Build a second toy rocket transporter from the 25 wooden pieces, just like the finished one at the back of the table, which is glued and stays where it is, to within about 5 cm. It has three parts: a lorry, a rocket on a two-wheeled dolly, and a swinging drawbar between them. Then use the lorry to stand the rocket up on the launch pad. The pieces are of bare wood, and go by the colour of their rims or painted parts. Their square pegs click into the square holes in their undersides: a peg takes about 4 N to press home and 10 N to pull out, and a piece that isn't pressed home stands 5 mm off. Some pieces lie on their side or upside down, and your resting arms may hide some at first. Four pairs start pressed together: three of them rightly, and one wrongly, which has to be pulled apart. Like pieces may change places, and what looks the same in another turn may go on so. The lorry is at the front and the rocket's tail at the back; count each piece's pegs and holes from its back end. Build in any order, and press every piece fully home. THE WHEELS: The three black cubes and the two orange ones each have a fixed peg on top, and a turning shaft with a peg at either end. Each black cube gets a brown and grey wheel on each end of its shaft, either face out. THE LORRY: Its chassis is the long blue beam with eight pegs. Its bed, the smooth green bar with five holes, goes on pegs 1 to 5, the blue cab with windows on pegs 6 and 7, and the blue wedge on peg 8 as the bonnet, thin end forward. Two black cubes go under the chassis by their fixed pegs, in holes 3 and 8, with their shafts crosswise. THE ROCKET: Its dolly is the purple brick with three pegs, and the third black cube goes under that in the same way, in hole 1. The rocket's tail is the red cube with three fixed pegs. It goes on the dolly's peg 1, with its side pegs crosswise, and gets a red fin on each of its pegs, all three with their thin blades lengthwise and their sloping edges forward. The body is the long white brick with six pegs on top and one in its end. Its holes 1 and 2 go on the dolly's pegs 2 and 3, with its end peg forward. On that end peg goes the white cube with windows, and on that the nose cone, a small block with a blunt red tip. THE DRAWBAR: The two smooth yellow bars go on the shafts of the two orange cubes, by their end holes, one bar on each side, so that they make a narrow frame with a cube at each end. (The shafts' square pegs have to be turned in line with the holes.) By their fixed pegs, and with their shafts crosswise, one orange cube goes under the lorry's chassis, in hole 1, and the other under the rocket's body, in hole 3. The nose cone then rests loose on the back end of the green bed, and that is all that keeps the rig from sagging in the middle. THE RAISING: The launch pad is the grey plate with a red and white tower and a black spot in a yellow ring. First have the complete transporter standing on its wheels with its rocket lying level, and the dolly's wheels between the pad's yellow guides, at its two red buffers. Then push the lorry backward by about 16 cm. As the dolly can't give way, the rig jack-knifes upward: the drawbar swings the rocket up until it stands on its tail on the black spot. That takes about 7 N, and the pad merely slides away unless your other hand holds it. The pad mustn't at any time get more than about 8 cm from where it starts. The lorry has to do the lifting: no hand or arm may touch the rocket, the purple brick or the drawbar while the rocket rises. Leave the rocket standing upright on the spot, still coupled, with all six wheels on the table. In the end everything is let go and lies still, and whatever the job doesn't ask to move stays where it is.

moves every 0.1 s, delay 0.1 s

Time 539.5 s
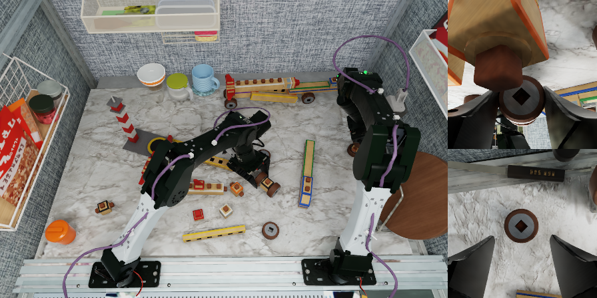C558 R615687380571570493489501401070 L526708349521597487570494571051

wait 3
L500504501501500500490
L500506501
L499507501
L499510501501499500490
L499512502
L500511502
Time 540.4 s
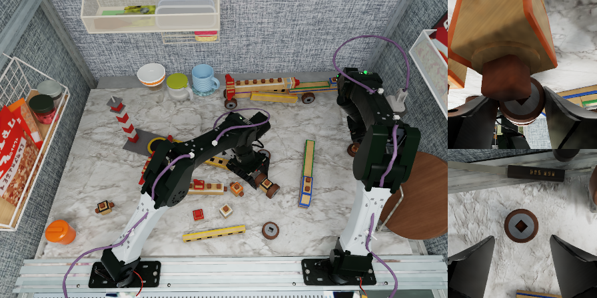C558 R615687380571570493489501401070 L526709349520597486570495571051

L501509503
L501509503
L501508503
L500507502
L500505502
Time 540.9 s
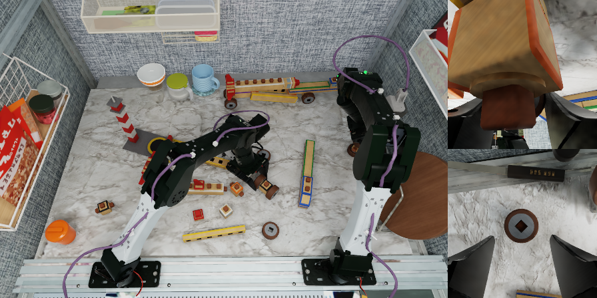C558 R615687380571570493489501401070 L526712349521597487570495572051

L500505502
L500504502
L500504502
L500504502
L500504502
L500504502
L500504502
L500504502
L499503501
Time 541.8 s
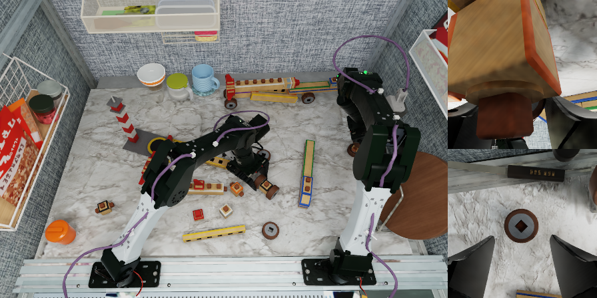C558 R615687380571570493489501401070 L526712349521597487570494572051

L500502501
L500502501
L500502501
L499502501
L499502501
L499502501
L500502501
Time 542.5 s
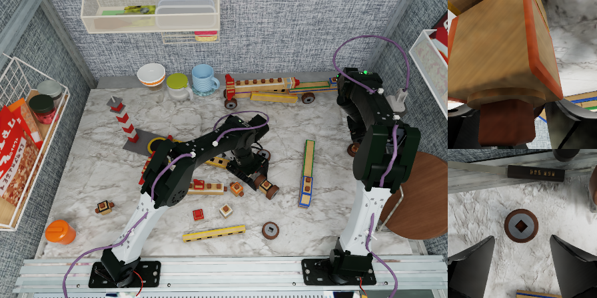C558 R615687380571570493489501401070 L526712349522597487569495572051

L500502501
L500502501
L500502501
L500502501502499501519
L500502501502499501519
L500502501502500501518
hold
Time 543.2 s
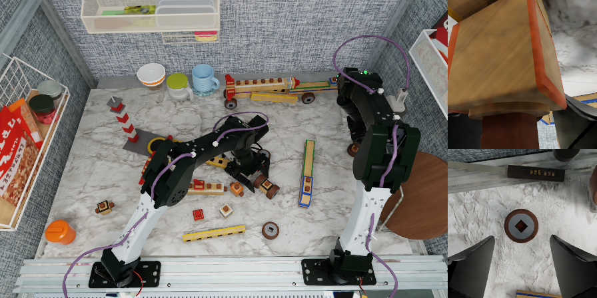C558 R615687380571570493489501401070 L526713349522597487569495573068

hold
hold
hold
R499500500501496498500 L499485500
R499500500502491496500 L497472500500501500500
R499499499503488494500 L496461501
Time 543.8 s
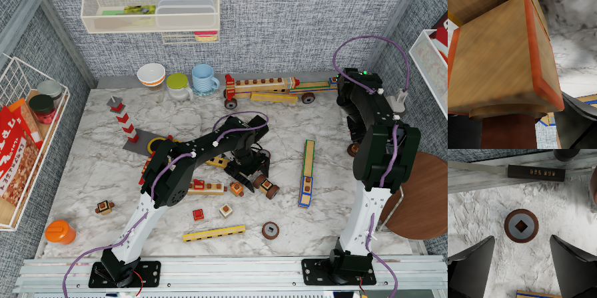C558 R615687380572570494490501400070 L525713350521597488568494573069

R499493503504485491500 L497452501
R501490508506485489500 L496454500
R502491510506485488500 L494458498
R503493510505485488500 L493472497
R504493510504486487500 L493485498
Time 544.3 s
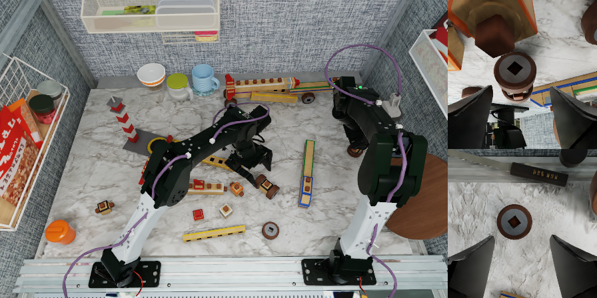C558 R613688377576565507506504400070 L526703350522597488568494573069

R504492510505487486500 L494492498
R503491510505487486500 L495492498
R502491509505488486500 L494492498
R502489510505489486500 L494492498
R503489510505490485500 L495491498
